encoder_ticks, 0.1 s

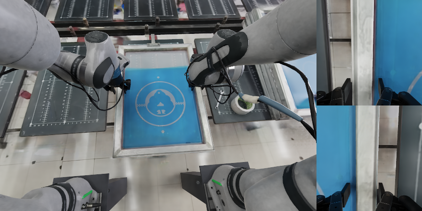R joints 12 18 -5 -142 5 159 1, 469 -270 20, 0 0 -100, 0 -100 0, 54. L joints -17 21 -2 -137 1 157 -21, 470 152 21, 0 -1 -100, 0 -100 1, 53. Camera 82 3 703, 40 -7 -92, -8 -100 4
2180,2251,1992,434,2107,3861,2064,54,1853,2283,2022,492,2058,3834,1813,53

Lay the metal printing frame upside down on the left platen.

2124,2253,2035,435,2174,3859,1985,53,1901,2283,1985,479,2004,3859,1877,53
